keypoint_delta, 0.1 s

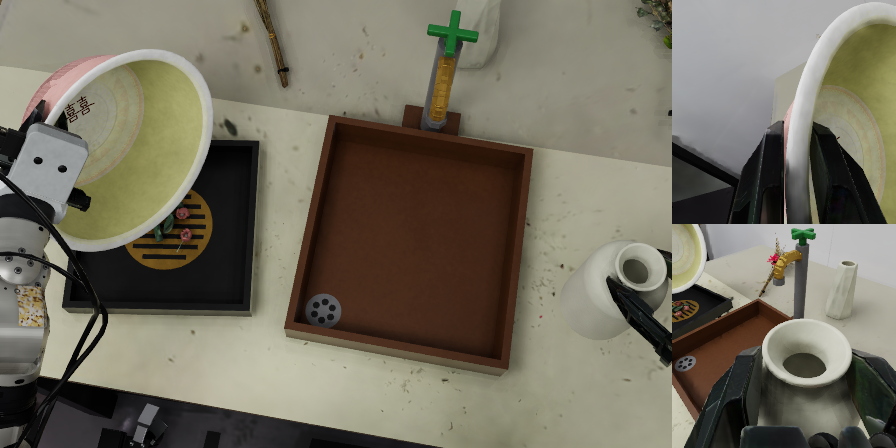R 271 703 211, -56 27 79, 82 2 57, 45. L -267 681 357, 2 18 98, 82 56 -12, 11. Camera 941, 0 94 34, 100 0 0

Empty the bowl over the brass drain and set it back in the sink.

R500500500523501517477500484 L492499513521538481536562484
